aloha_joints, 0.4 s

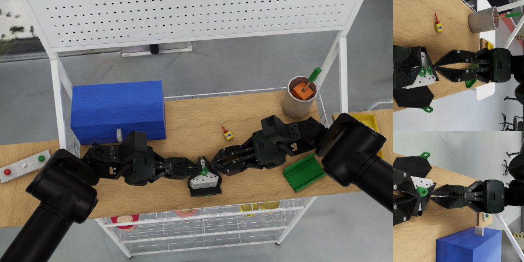R joints -55 -40 74 -75 -42 1 55, 501 -23 155, -2 87 -49, 100 3 0, 0. L joints -44 40 -57 -80 31 9 -58, 499 31 150, 2 -88 -48, -100 -2 -1, 0. Camera 146 60 1100, 43 -5 -90, -11 -99 0
[-0.767, 0.691, -0.990, -1.396, 0.548, 0.157, -1.013, 0.00, -0.965, -0.699, 1.294, -1.301, -0.740, 0.026, 0.957, 0.00]

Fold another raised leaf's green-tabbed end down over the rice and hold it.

[-0.764, 0.691, -0.994, -1.394, 0.547, 0.160, -1.012, 0.00, -0.959, -0.693, 1.298, -1.301, -0.736, 0.022, 0.954, 0.00]
